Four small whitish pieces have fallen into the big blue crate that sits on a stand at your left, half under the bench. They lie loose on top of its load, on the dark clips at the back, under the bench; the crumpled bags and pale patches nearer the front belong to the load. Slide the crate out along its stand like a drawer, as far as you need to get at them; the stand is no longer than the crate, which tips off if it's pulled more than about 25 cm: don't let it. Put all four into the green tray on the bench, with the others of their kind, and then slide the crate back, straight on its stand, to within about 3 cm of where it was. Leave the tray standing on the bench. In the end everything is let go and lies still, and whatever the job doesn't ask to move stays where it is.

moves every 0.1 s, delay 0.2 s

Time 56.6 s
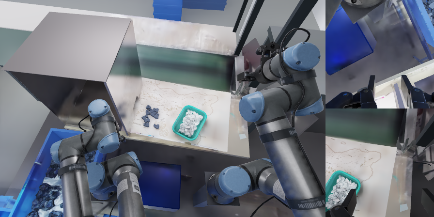C557 R591651380502587549600499497087 L433720340500600500414500551037

L451500501500473500500
L454500497500474500500
L457499494500476501500
L464500492500479500500
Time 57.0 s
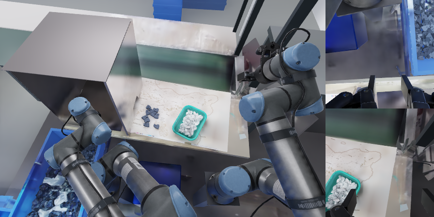C557 R591651380502587549600499497087 L415720342500600500402500518037

L469500492500482500500
L475499492500485500500
L482500493500489500500
L489499496500493500500
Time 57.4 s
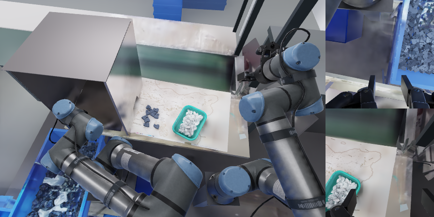C557 R591651380502587549600499497087 L403720339500600500400500494037

L495499498
hold
hold
hold
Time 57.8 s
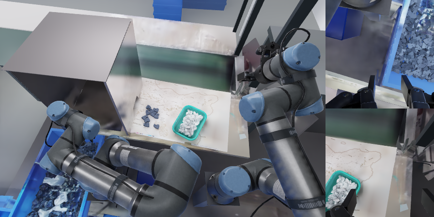C557 R591651380502587549600499497087 L398720337500600500401500484037

hold
L498500501
L492500503
L482501506
L473503509500498500500
L464506512
L456509513500497500500
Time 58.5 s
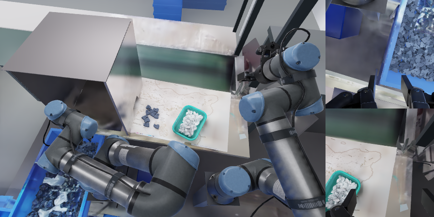C557 R591651380502587549600499497087 L396720338500600500401500484037

L449513514500497500500
L443519514500496500500
L439526513500496500500
L436533511500496500500
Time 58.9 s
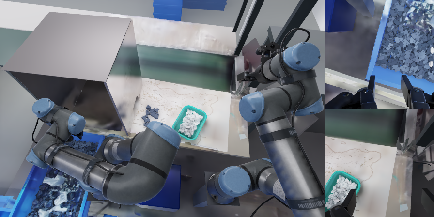C557 R591651380502587549600499497087 L378724343500600500402500480037

L435540509500496500500
L436547506500496500500
L438554503500496500500
L442560499500496499500
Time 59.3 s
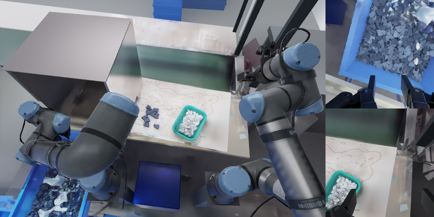C557 R591651380502587549600499497087 L358734347499600500403499476037

L447565496500496499500
L454568493500496500500
L462570491500496500500
L469570489500496500500
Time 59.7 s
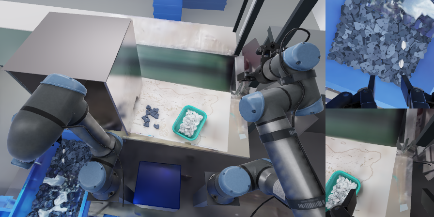C557 R591651380502587549600499497087 L335758347500600500405500470037

L476568487500497499500
L483563487500497500500
L489557488
L493549489500497500500
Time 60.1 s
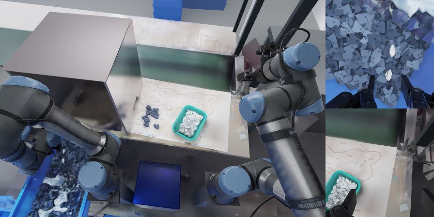C557 R591651380502587549600499497087 L324779343500600500406500466037

L497541490
L499530492
L500519496
L500508498
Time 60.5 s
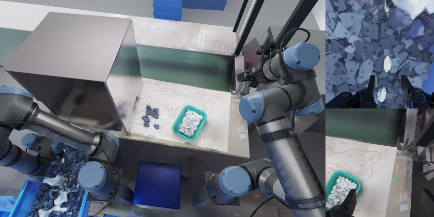C557 R591651380502587549600499497087 L321799339500600500407500463037

L500503500
L501501499
hold
hold
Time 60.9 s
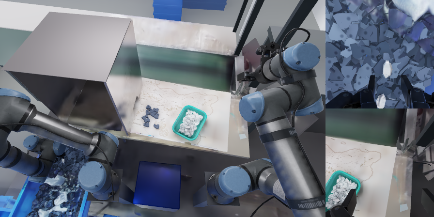C557 R591651380502587549600499497087 L321802338500600500407500463037

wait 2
L500506499
L500512499499502500500
L500515498
L499514498499503500500
L499512498
L499511499500502500500
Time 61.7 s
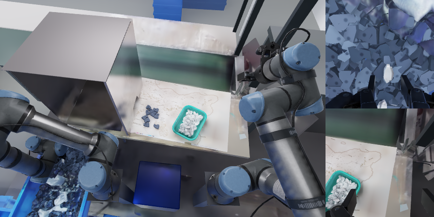C557 R591651380502587549600499497087 L321806338500600500406500465037

L500510499500502500500
L499509499
L499508499
L499506500
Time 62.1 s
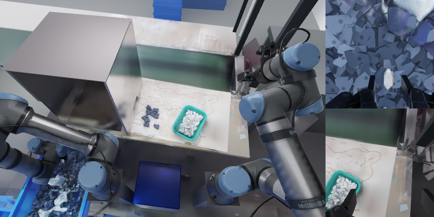C557 R591651380502587549600499497087 L321810337500600500405500467037

L499504500
L499502500500500500463
L499501500500500500463
L500500500500500500465
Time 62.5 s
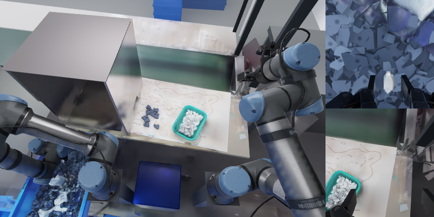C557 R591651380502587549600499497087 L321812337500600500405500468036

L499500500500500500481
L500500500500500500485
L500500500500500500485
L500500500500500500485
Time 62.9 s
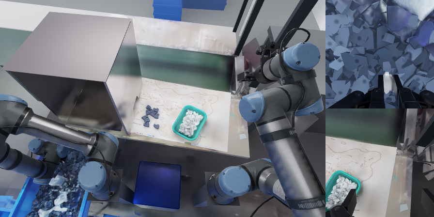C557 R591651380502587549600499497087 L321812337500600500405500468015

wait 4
L500494500
L500488500
L500483500
L500484500
L500490500
L499496500
hold
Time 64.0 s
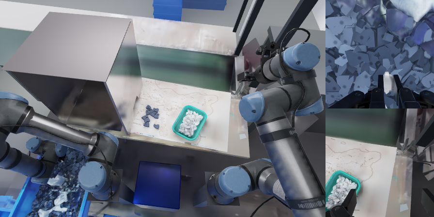C557 R591651380502587549600499497087 L321807337500600500405500468015

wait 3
L500498501
L500491502
L499481505
L500470507500501500490
L501462510
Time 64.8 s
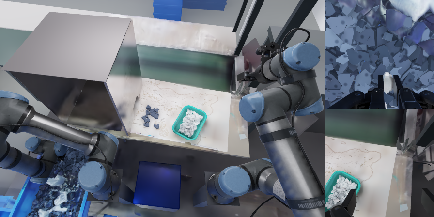C557 R591651380502587549600499497087 L321805338500600500405500468015

L504453511500502501490
L508446512
L513440513500503501490
L518436513
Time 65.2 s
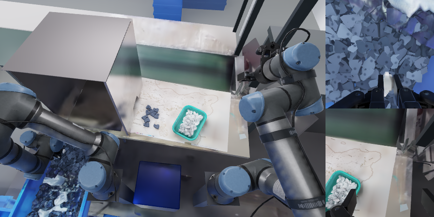C557 R591651380502587549600499497087 L321794340500600500405500469015

L524433512500503500490
L531431510500502500490
L538431509500503500490
L545434507500503500490
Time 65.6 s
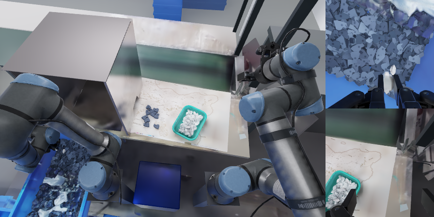C557 R591651380502587549600499497087 L329768345500600500404500472015

L551438504500503500490
L556443500500503500490
L560448497500503501490
L562454495
